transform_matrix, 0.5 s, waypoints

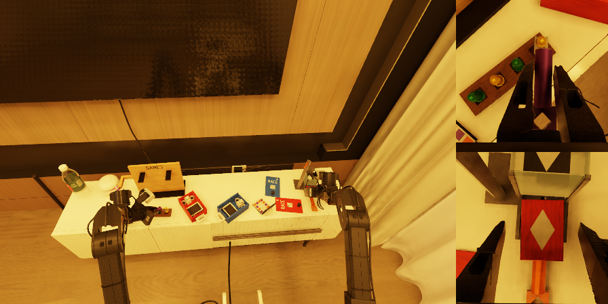R 563 -417 57, 68 -4 -73, -6 -100 0, 62. L 463 343 92, 53 -48 -70, -68 -74 -1, 16. Camera -51 62 965, 70 -5 -71, -6 -100 1
right matrix: 0.726 -0.060 0.685 0.563 -0.047 -0.998 -0.038 -0.417 0.686 -0.005 -0.728 0.057; gripper: 0.062
left matrix: 0.508 -0.677 0.532 0.463 -0.476 -0.736 -0.482 0.343 0.718 -0.008 -0.696 0.092; gripper: 0.016

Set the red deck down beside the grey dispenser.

right matrix: 0.729 -0.061 0.682 0.573 -0.042 -0.998 -0.044 -0.420 0.683 0.003 -0.730 0.043; gripper: 0.026
left matrix: 0.479 -0.707 0.521 0.478 -0.496 -0.707 -0.504 0.280 0.724 -0.017 -0.689 0.143; gripper: 0.000
